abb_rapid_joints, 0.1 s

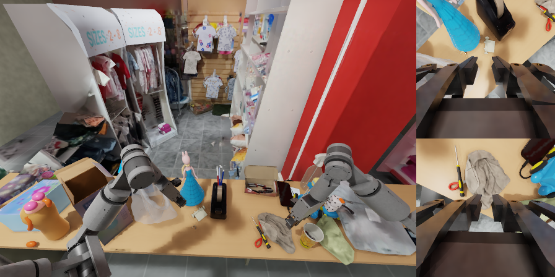R joints 131 -55 -113 -111 57 117 34, 457 -344 133, 11 2 -99, 41 -91 3, 18. L joints 48 107 -63 -102 -11 119 -14, 522 116 196, 25 -23 -94, -71 -71 -1, 26. Torso joints 59. Base. Camera 101 1 814, 81 0 -58, 0 -100 0
T_ROB_R: MoveAbsJ [131.1,-54.8,-112.7,-110.5,57.1,117.4,33.9], vmax, fine, tool0;
T_ROB_R: g_MoveTo 18.5;
T_ROB_L: MoveAbsJ [47.7,106.5,-62.7,-101.7,-10.8,119.1,-13.9], vmax, fine, tool0;
T_ROB_L: g_MoveTo 25.9;
Set_torso [59.1];
Set_base [0.0,0.0,0.0];

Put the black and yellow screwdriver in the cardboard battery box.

T_ROB_R: MoveAbsJ [133.8,-57.3,-123.4,-109.7,53.6,108.9,41.2], vmax, fine, tool0;
T_ROB_R: g_MoveTo 17.8;
T_ROB_L: g_MoveTo 28.3;
